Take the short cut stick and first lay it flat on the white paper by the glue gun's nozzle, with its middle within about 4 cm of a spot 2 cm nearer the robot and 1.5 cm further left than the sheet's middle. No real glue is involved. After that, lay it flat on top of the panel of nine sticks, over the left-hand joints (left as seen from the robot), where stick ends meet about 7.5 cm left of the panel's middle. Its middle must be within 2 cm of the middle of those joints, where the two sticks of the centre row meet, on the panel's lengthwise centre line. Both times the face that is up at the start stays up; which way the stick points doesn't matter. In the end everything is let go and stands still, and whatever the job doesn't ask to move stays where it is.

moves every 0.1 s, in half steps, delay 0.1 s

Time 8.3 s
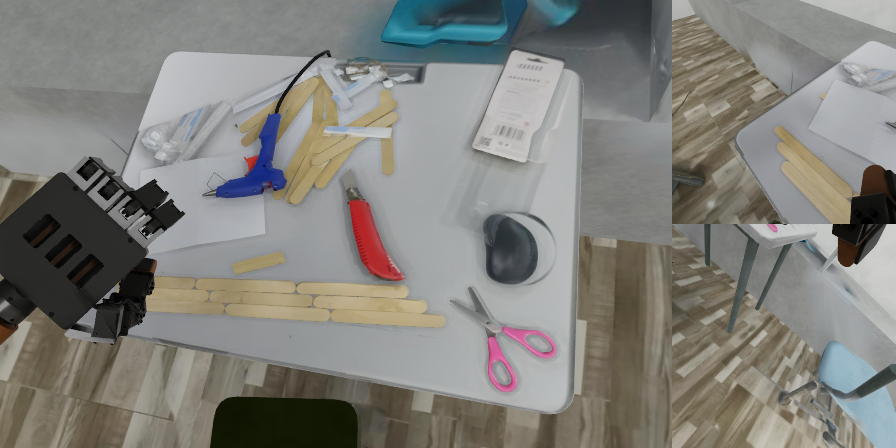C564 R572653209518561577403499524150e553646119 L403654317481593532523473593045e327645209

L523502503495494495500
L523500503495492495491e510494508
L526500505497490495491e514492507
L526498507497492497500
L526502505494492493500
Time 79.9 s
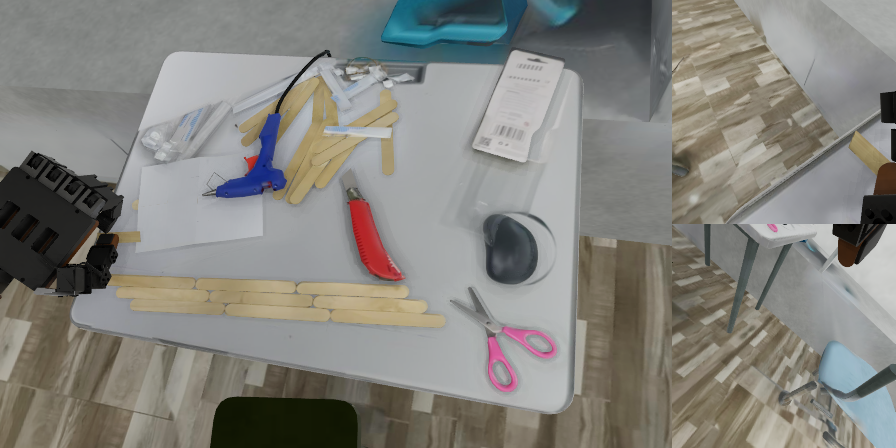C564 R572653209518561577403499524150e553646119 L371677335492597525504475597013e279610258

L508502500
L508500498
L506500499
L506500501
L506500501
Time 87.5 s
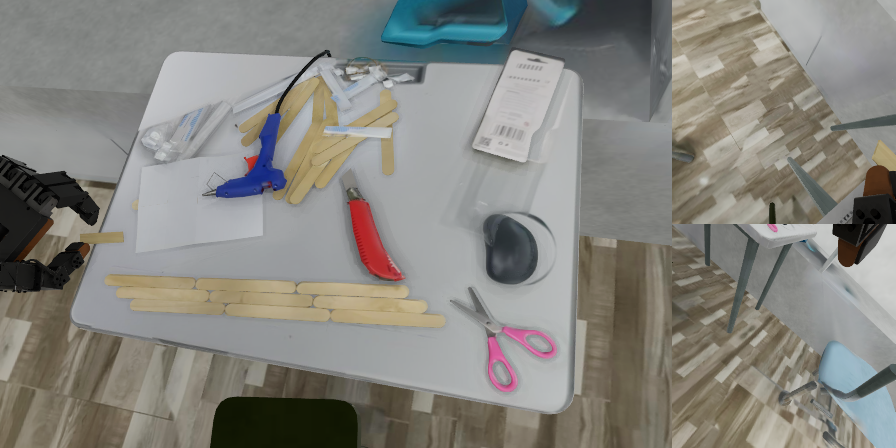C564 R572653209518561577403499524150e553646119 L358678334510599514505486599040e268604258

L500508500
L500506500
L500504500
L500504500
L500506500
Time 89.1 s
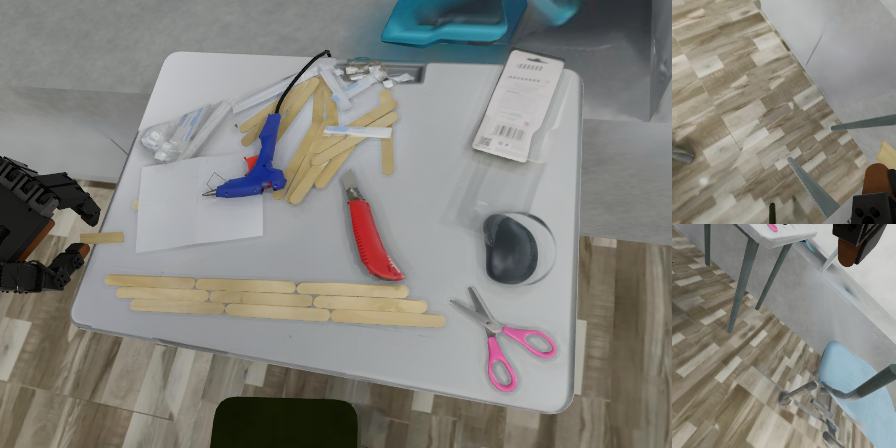C564 R572653209518561577403499524150e553646119 L358679334510599513505486599040e269604258

L497500503
L496502501
L498506500
L500506500
L502504500
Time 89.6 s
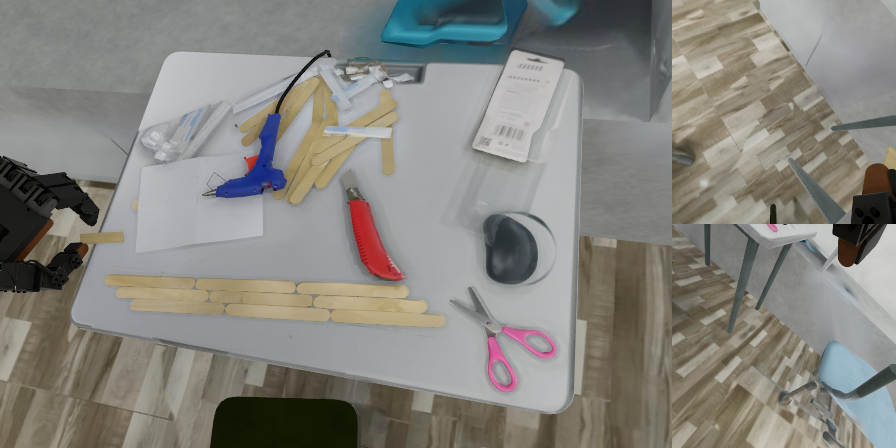C564 R572653209518561577403499524150e553646119 L357680335510599513506486599040e269604258

L500504500
L500504500
L500504500
L500506500
L502506500
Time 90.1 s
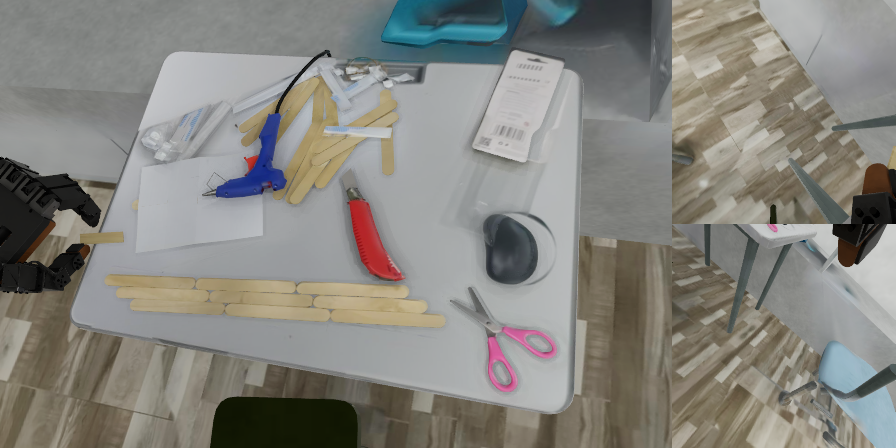C564 R572653209518561577403499524150e553646119 L357681335510599513506486599040e269604258

L502504500
L500504500
L500504500
hold
hold
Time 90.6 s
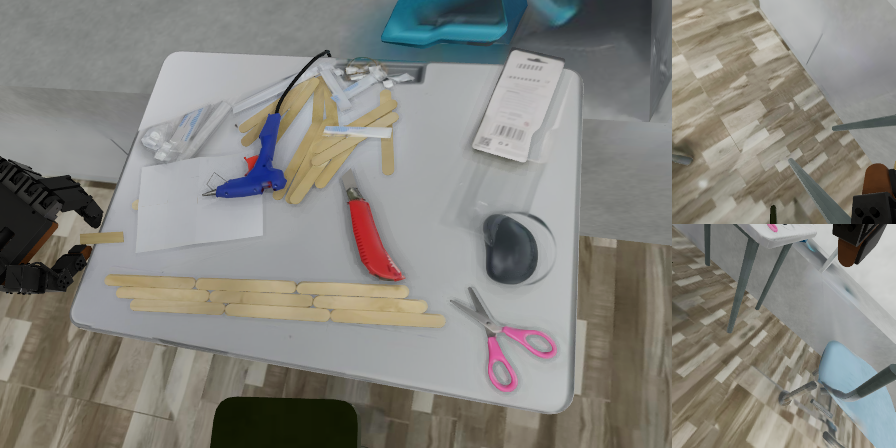C564 R572653209518561577403499524150e553646119 L357682335510599513506486599040e270605257

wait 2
L502500500500500500488
L502500500500500500488
L504502499500500500494
L504502499500500500495
L502500500500500500493
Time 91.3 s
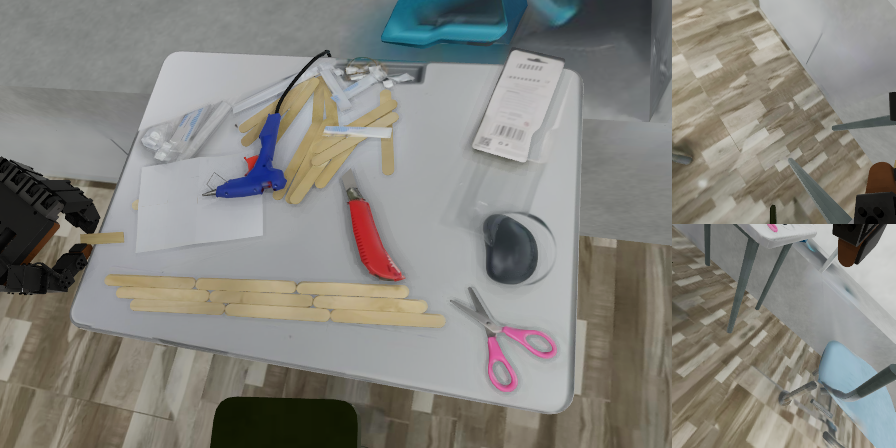C564 R572653209518561577403499524150e553646119 L358682335510599513506486599024e270606257

L502500500500500500494
hold
hold
hold
hold
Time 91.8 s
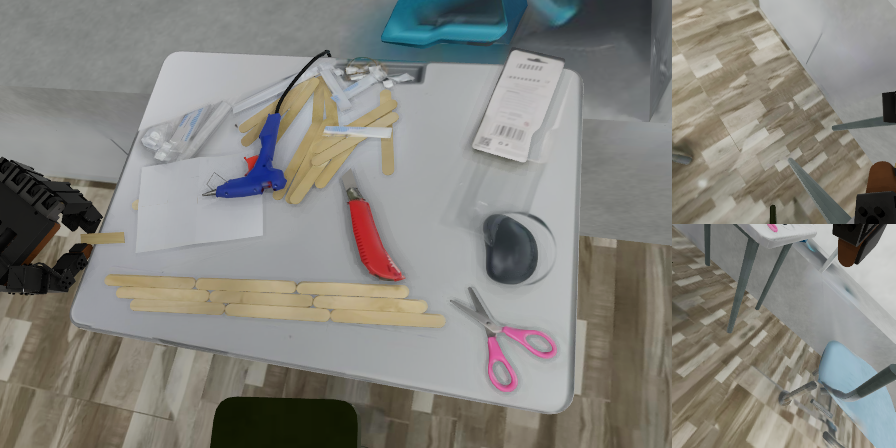C564 R572653209518561577403499524150e553646119 L358682335510599513506486599018e270606257

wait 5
L500498500
L500496500
L500492500
L500488500
L500482500
L502480500
L510480498
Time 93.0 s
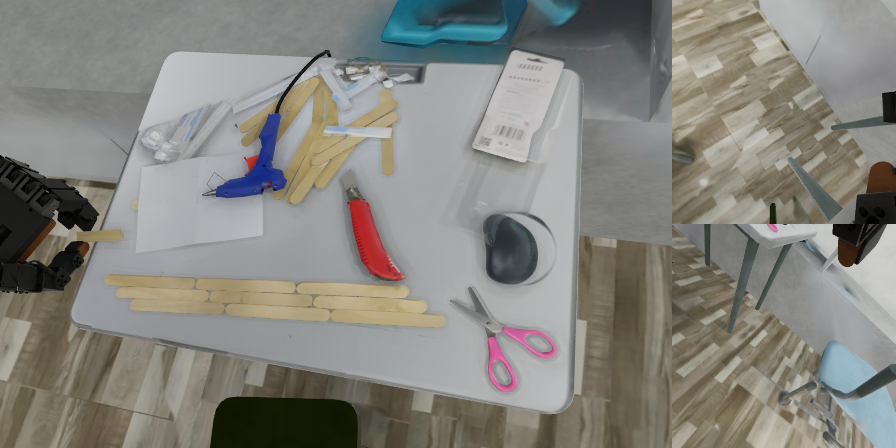C564 R572653209518561577403499524150e553646119 L358679334510599513506486599018e269604258

L517482494
L515484495
L508492498
hold
hold
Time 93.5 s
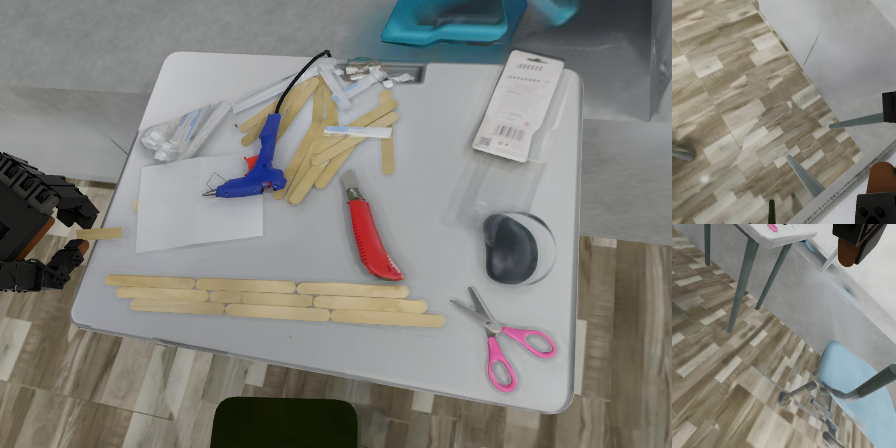C564 R572653209518561577403499524150e553646119 L361676334510599513506486599018e268603258

hold
L509498494
L520498489498502502500
L526498486
L526496486500500502500
L526496486
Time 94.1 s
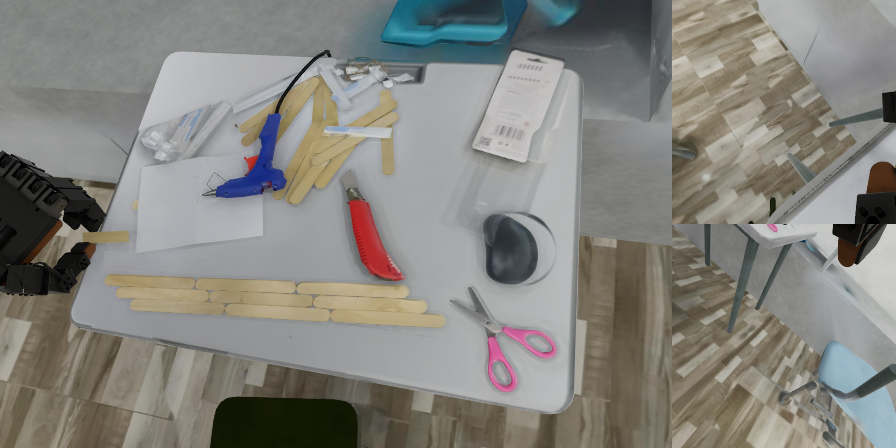C564 R572653209518561577403499524150e553646119 L365675331508599513507486599018e269603258

L526496486500502502500
L524498487
L524498487498502502500
L526498486
L526496486500500502500e507516494
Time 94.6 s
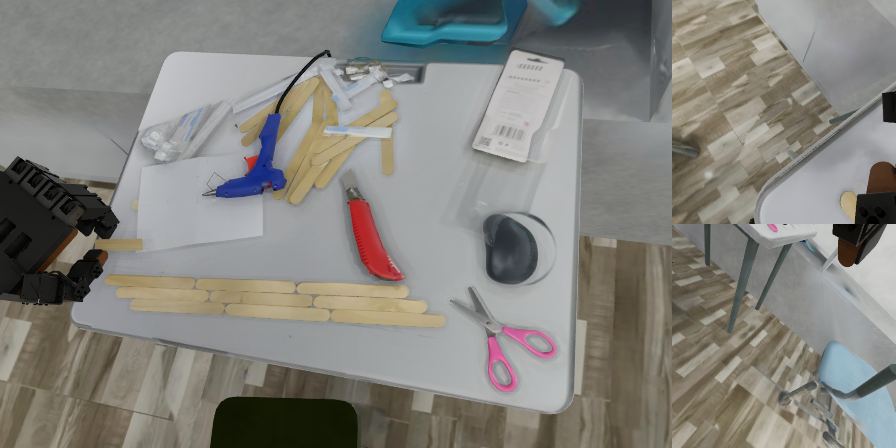C564 R572653209518561577403499524150e553646119 L371675328506599513508487599018e272605258

L525498484501502504500e507518492
L525498484
L524498487
L524498487498500502500
L526498486
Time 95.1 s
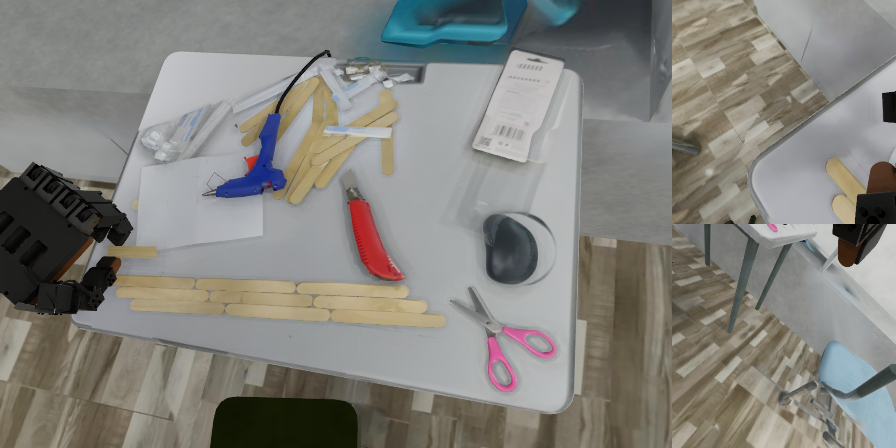C564 R572653209518561577403499524150e553646119 L378674324503599513510486599018e274609257

L528498486500502502500
L526498486
L526498486498502502500
L526500486
L526498486500500502500
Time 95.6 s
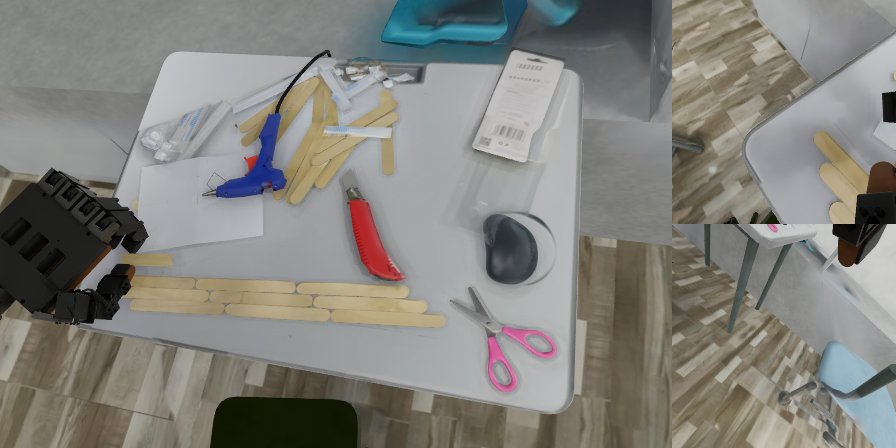C564 R572653209518561577403499524150e553646119 L385673321501599513511487599018e278611257

L524498487
L525500484498502502500
L525500484
L526500486500502502500e516520490
L526502486e516520490
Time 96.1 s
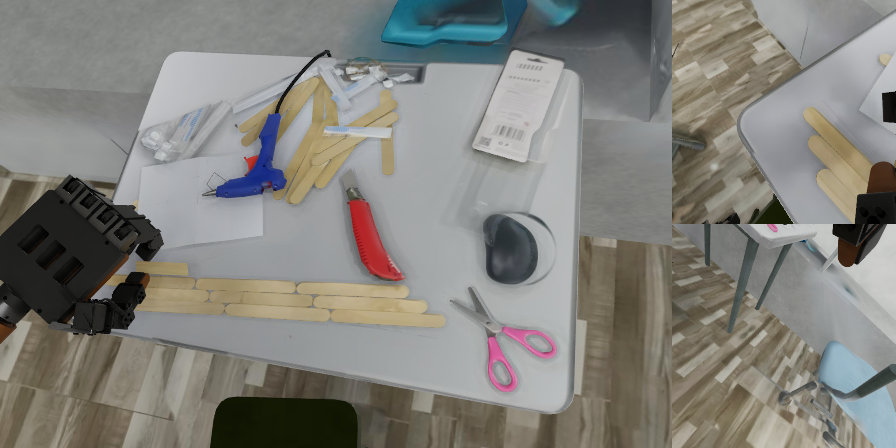C564 R572653209518561577403499524150e553646119 L391673317498599513512487598018e283614257

L526502486498500502500
L526500486
L525500484500502502500
L514500491
L513502493
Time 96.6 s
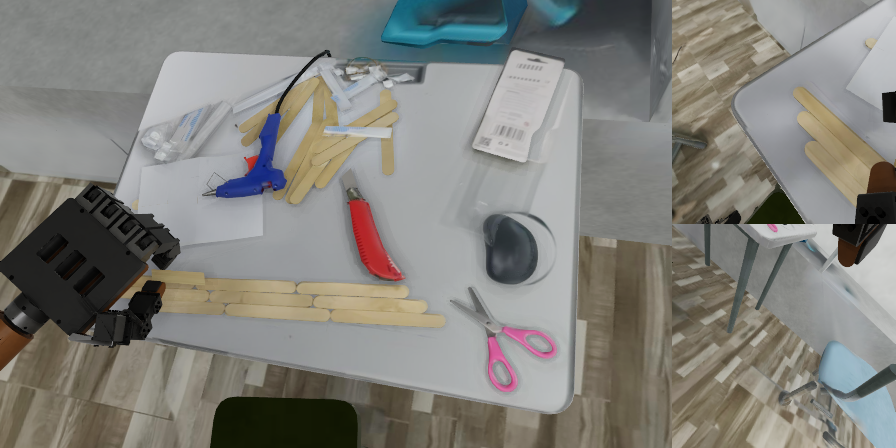C564 R572653209518561577403499524150e553646119 L397674314496599513514487598018e288617255

L517506492
L516506490498502502500
L514504491
L515502493
L513504493
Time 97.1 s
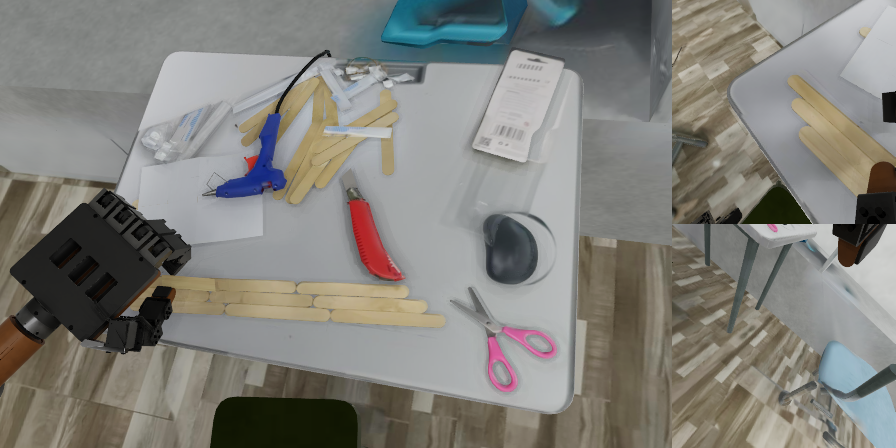C564 R572653209518561577403499524150e553646119 L401675312495599513515488598018e291619255

L511504494500500502500e510514492
L509502494
L509504494
L509504496
L507502496
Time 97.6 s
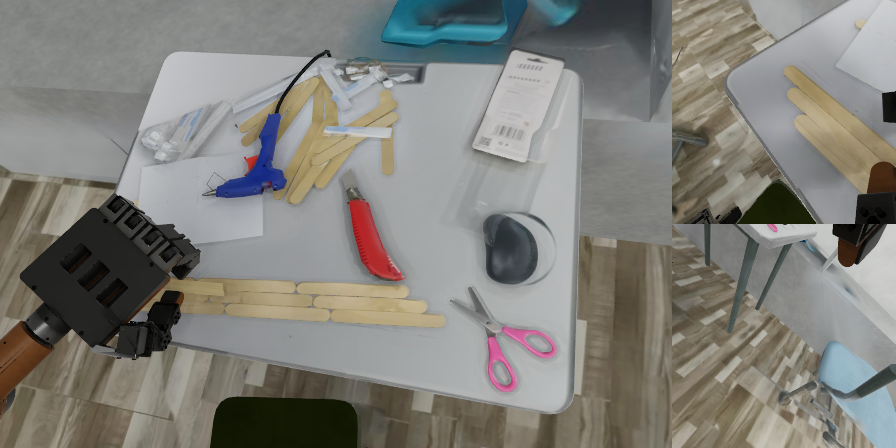C564 R572653209518561577403499524150e553646119 L404676310494599513515488598018e293621253

L507502496500500502500
L505502497
L505500497
L505502497
L505502497
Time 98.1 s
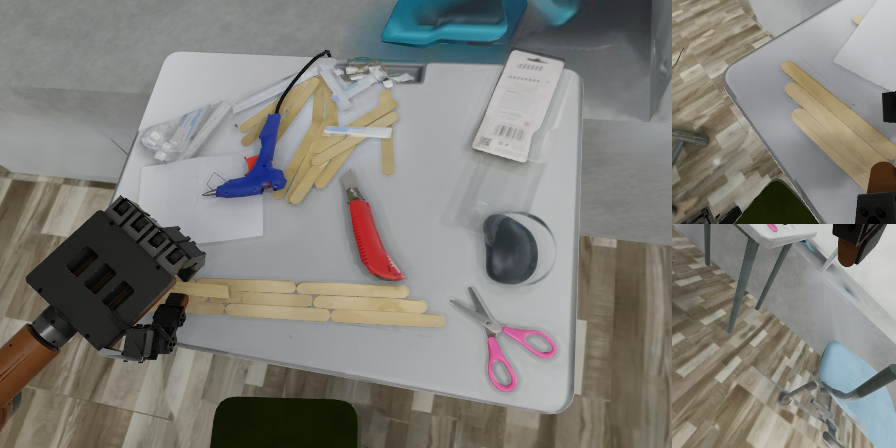C564 R572653209518561577403499524150e553646119 L405676309493599513515488598018e295621253

L503500497
L502502498
L502504500
L500506500
L500506500
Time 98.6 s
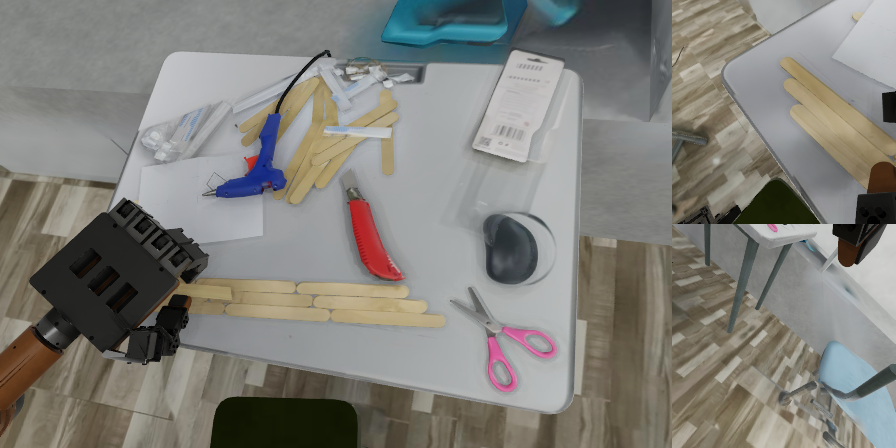C564 R572653209518561577403499524150e553646119 L406677309493599513515488598018e296622252

L500506500
L500504500
L500504500
L500504500
hold
